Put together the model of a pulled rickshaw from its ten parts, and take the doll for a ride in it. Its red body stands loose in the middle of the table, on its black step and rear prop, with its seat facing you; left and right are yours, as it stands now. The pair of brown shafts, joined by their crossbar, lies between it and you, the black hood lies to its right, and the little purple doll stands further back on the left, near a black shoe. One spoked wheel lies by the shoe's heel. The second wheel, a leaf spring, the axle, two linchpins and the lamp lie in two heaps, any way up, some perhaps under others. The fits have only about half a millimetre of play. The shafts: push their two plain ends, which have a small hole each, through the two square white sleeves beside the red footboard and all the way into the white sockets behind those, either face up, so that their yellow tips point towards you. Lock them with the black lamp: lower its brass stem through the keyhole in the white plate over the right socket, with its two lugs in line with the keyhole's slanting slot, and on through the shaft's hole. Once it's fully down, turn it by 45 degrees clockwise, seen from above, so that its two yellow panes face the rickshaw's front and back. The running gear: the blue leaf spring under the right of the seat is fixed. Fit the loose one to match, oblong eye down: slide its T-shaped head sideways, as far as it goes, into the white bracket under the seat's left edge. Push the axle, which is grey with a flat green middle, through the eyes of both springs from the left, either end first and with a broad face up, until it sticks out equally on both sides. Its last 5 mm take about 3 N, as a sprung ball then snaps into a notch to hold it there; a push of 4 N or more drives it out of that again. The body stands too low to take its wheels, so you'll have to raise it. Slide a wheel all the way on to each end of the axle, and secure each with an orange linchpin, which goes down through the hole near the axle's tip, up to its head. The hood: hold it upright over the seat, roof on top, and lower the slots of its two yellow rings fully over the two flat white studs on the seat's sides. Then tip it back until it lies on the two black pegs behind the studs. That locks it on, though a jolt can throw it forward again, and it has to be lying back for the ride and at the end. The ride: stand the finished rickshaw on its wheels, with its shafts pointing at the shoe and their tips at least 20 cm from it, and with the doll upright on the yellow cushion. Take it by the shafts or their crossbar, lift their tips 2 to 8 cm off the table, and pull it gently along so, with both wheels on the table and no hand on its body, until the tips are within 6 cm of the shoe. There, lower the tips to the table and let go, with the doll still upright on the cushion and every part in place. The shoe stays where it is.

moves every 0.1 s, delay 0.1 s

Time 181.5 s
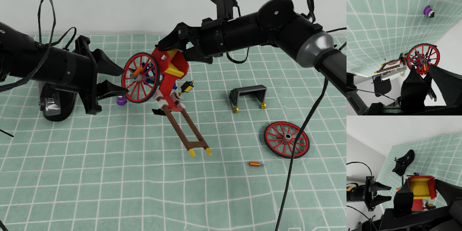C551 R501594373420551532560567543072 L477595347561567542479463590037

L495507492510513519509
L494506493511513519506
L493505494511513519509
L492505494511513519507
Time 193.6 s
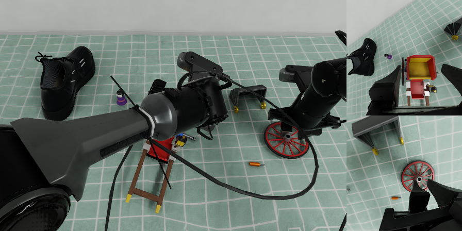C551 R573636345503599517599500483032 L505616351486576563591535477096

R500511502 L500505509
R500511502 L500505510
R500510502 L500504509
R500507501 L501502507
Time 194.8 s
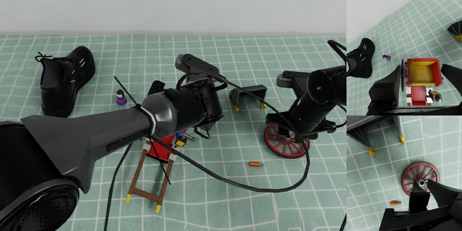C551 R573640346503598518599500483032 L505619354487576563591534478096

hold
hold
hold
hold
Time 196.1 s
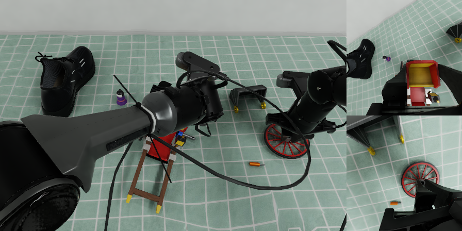C551 R573640346503598518599500483017 L505618354488576564592533478072

L500500500500500500460
L500500499500500500460
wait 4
R499487501502501500490 L499490499
R498474502504501500490 L499480498
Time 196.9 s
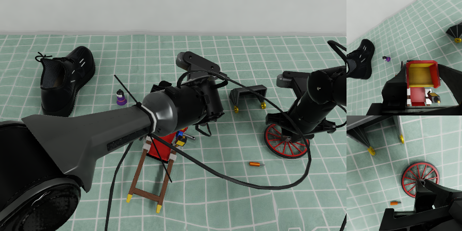C551 R573640346503598518599500483017 L505618354488576564592533478072

R492475506511503502490 L496475488497502495490
R487482509517504503490 L493470480494503491490
R481489510521504505490 L491466474494504487490
R477493509523503506490 L489466472495504485490
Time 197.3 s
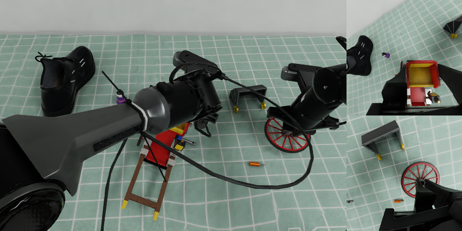C551 R571635347501596528598505479017 L504615349491581558592529474072

R474490508523501509490 L490468471496504483490
R472487506523500511490 L491470471496505482490
R469484502522499513490 L493469471498505481490
R467482499521498515490 L495469470499504481490
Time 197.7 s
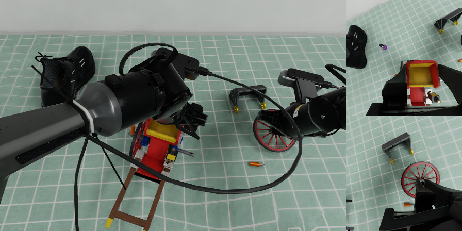C551 R565634348495588546596516479017 L500610339503586551595514471072

R465481494520497516490 L496469470500504480490
R464480491519495517490 L496469471501503480490
R463479486516494519490 L496468471502503479490
R463478483515493520490 L496468472503502479490
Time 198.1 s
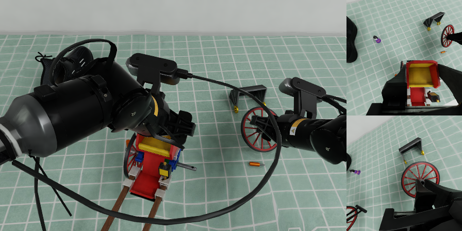C551 R554630345480574564592538486017 L497603326522586545594494466072

R462477478512492522490 L499474484504501484490
R462476474511490522490 L503479495505500489490
R463476471509490522490 L505483503505500492490
R465476468508489522490 L504484506505499494490
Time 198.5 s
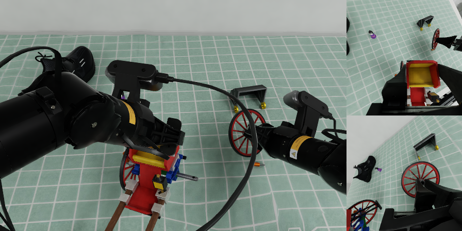C551 R544625338461559570581558496017 L495600319532584544592483465072

R474481477506492516490 L504484506505499494490
R476481475505491516490 L503484506505499494490
R476481470504490517490 L503486505504499495490
R480483474504492514490 L502491503503499497490
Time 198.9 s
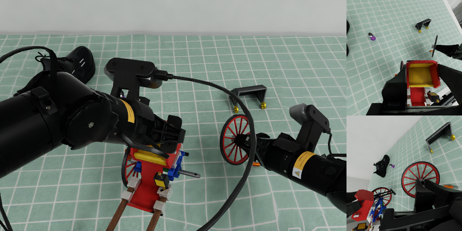C551 R538621331448549570571570504017 L496598320534582546592482465072

R479482471503491515490 L502495502
R479480467502490517490 L501497502
R483483472502491514490 L500498501
R483482469501490515490 L500498501
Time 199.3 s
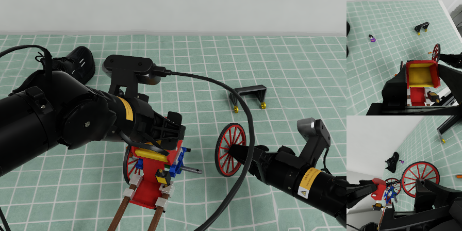C551 R532617322436538566558581510017 L496597320536581547592480465072

R484482466500490515490
R485483469500491514490
R486484471500491513490
R488485474500491512490
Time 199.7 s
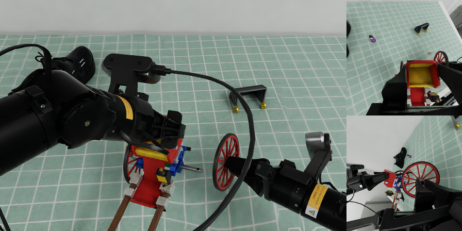C551 R528613313425528560544589513017 L496596321536580548592480465072

R488486476500492511490
R489487478500492510490
R491489482501494508490
R491491488501495506490
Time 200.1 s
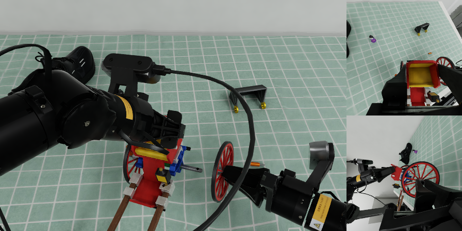C551 R525610307419521555534593514017 L496596321536580548592480465072

R489494493501497504490
R489495497501498503490
R489497500501498502490
R488496502502499502490
